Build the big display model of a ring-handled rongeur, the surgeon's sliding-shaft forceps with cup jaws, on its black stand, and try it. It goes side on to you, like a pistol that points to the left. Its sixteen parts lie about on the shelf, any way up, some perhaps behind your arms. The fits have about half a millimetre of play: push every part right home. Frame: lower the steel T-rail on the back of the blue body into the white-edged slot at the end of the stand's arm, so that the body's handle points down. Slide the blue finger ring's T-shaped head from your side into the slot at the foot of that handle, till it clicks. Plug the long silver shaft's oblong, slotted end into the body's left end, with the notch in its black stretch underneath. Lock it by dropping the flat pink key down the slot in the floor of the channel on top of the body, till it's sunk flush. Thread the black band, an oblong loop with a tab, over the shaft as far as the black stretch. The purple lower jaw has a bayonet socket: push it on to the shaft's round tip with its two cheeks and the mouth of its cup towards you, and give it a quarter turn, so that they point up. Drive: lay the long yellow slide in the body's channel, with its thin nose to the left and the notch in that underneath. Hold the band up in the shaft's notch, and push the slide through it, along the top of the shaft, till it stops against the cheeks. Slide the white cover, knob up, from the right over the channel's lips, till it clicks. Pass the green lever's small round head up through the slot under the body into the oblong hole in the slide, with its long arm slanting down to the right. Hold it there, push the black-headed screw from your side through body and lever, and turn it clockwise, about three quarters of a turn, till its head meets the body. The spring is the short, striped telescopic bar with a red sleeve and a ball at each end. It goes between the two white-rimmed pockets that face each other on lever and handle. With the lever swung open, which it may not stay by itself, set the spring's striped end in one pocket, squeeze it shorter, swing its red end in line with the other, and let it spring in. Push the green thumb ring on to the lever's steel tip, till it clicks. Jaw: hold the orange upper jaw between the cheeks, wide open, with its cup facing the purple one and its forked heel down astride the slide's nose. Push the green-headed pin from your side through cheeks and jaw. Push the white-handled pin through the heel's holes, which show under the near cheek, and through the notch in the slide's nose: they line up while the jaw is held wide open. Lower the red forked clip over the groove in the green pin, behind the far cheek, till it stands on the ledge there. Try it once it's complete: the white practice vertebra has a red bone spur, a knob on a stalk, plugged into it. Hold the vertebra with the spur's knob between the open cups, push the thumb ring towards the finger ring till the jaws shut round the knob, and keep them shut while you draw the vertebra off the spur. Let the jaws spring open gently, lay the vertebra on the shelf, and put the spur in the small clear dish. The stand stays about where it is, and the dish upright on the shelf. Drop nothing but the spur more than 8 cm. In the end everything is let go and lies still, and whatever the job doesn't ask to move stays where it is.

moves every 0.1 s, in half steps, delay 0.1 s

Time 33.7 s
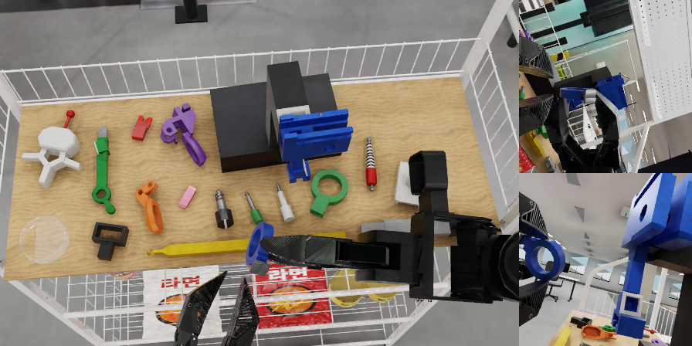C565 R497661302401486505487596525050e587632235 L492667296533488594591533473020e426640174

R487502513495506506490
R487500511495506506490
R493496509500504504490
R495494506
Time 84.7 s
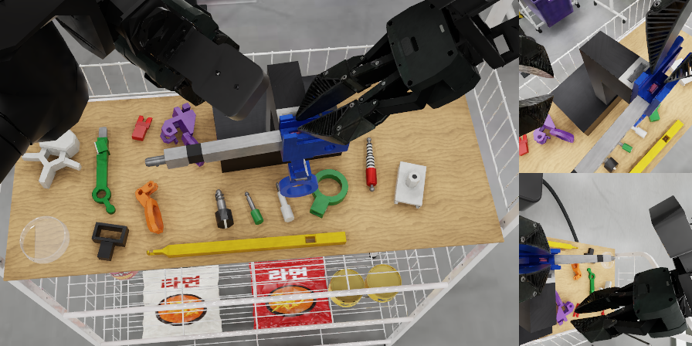C565 R510640328424563486486504599011e599589261 L488651351527591532441542432020e431594254

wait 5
R512490503 L487496489501494494500
R524480504 L474490478501488490500
R534472507 L457488462499482486500
R529470509 L458482454499480484500
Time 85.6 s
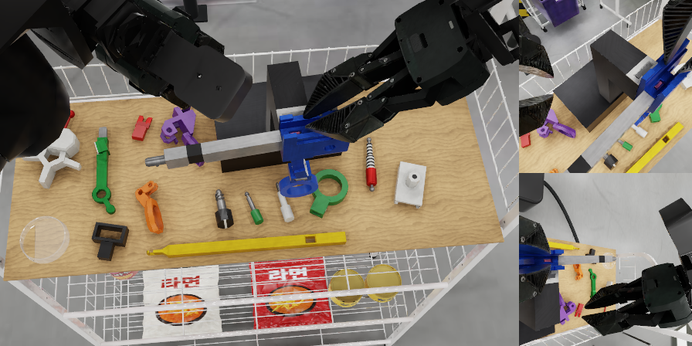C565 R513638329424563486486505599011e600588261 L483649349530589534448545428020e425597250

R518478504 L465488463501486488500
R510486503 L469488461501486486500
R504492500 L460484456500480482500
R502494500 L457486460499480486500
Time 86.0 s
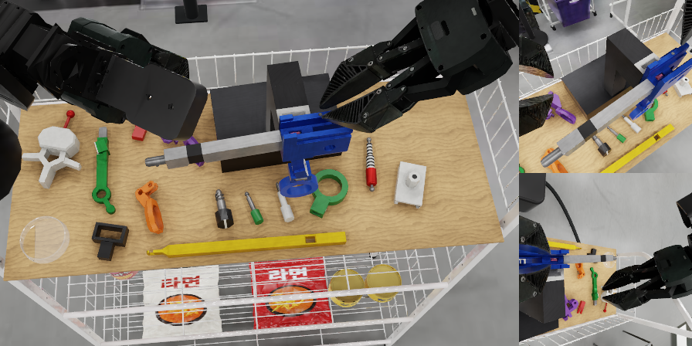C565 R516635329424563486486505599011e602587261 L475646341534586538463550421020e413601241

R502494500 L464488459501480484500
R502494500 L458492452502474478500
R502494500 L469498467499484486500
R500496500 L481506468499484486500
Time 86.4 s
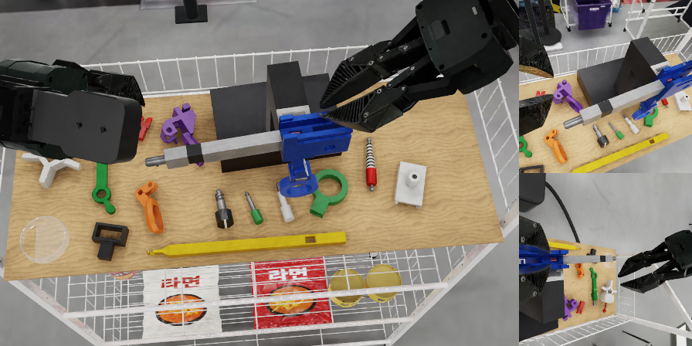C565 R516635329424563486486505599011e602587261 L466644334538581545483553417020e403604228

L473510465500476480500
L467524459500470478500
L479526464500470478500
L489536465498472478500
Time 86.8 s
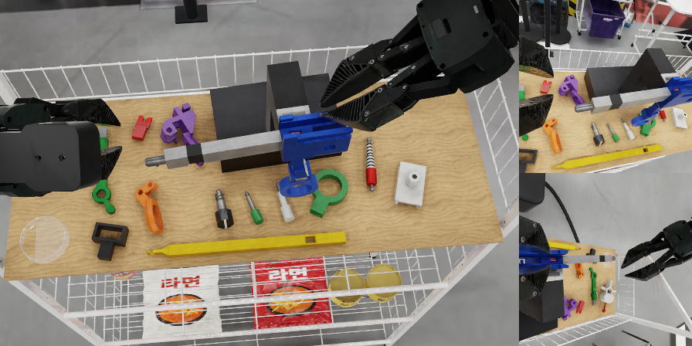C565 R516635329424563486486504599011e602587261 L460646328540575552507554416020e397607218

L489540471500470476500
L491544471500470476500
L491546469498470478500
L491542471498470478500
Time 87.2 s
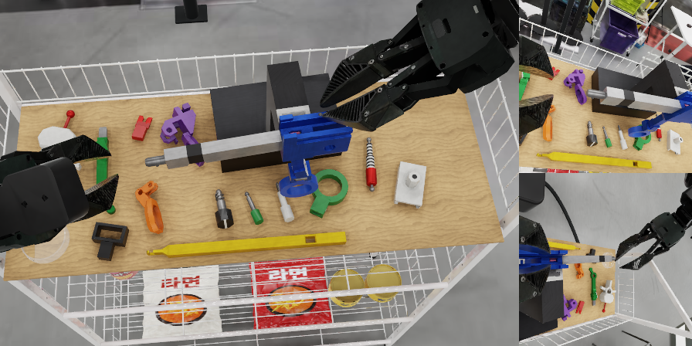C565 R516635329424563486486504599011e602587261 L457654323540568561534551421020e397614207

L493542471498472476500
L490542473500470476500e528550438
L488544473500470476500e536552437
L491544471498470476500
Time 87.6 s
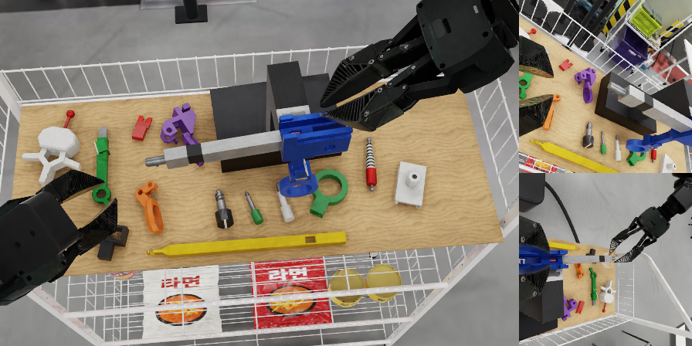C565 R516635329424563486486504599011e602587261 L455662318537562570559543431020e401622196

L488542473498470476500
L490542473500470476500
L488544473500468476500
L490544473498470476500
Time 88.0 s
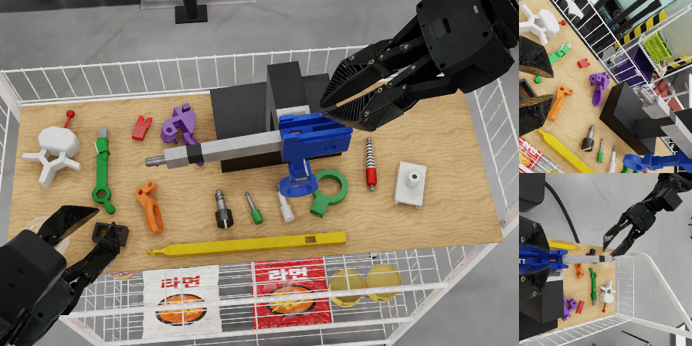C565 R516635329424563486486504599011e602587261 L453670314530556577579531447020e410631184

L490542473498470476500
L486542475500470478500
L488540475500472480500
L490530481499480486500
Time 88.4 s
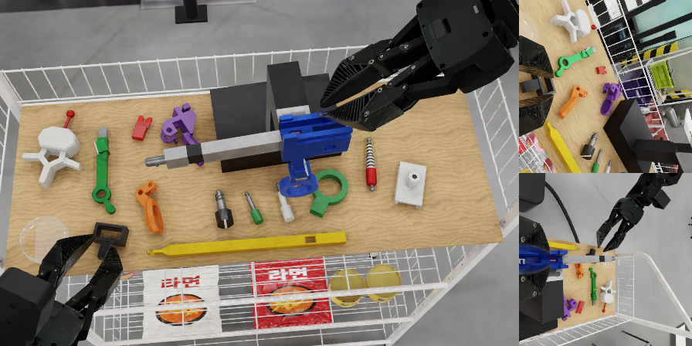C565 R516635329424563486486504599011e602587261 L451678309522551583592516465020e421637173

L493522485499486488500
L493520489499486490500
L493520487499486490500
L495516490499490492500
